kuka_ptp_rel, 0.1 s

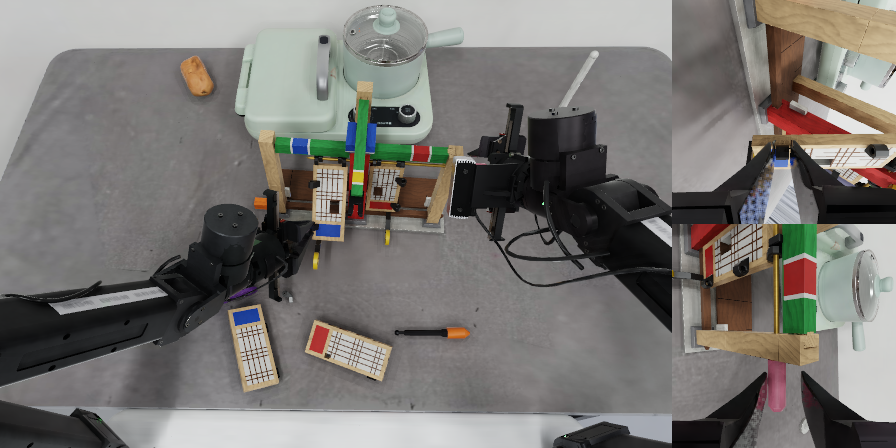R joints 15 76 59 -22 -5 -76, 386 -191 185, 70 24 -67, 70 -6 71, 26. L joints -36 89 34 27 3 -107, 332 50 88, 67 -55 -50, 58 -3 82, 10. Camera -2 -1 702, 49 1 -87, 1 -100 0

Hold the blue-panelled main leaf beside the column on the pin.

R: PTP_REL {A1 0.00, A2 -0.01, A3 -0.01, A4 0.03, A5 -0.02, A6 0.07}
R: GRIP(26.4)
L: PTP_REL {A1 0.15, A2 2.49, A3 -1.28, A4 6.08, A5 -0.29, A6 1.28}
L: GRIP(0.0)
